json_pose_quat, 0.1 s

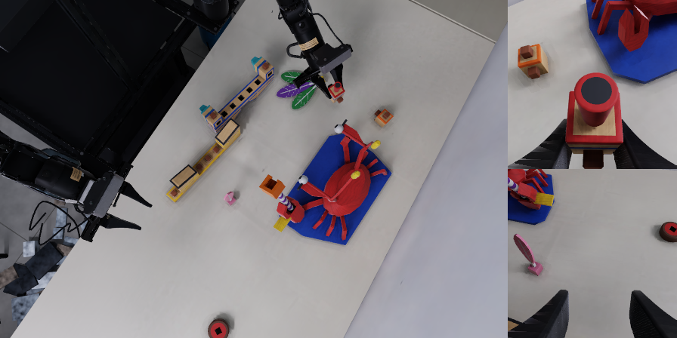R 222 -268 220, 77 11 -63, 16 -99 2, 42. L 405 253 87, 74 -21 -64, -40 -90 -16, 31. Camera 453 -195 964, -12 18 -98, 84 55 0
{"right": {"position": [0.222, -0.268, 0.220], "rotation": [0.023, -0.898, -0.075, -0.432], "gripper": 0.042}, "left": {"position": [0.405, 0.253, 0.087], "rotation": [0.013, 0.880, -0.219, 0.422], "gripper": 0.031}}

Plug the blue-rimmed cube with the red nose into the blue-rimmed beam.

{"right": {"position": [0.223, -0.267, 0.228], "rotation": [0.025, -0.892, -0.076, -0.444], "gripper": 0.043}, "left": {"position": [0.376, 0.229, 0.098], "rotation": [-0.022, 0.855, -0.316, 0.410], "gripper": 0.000}}
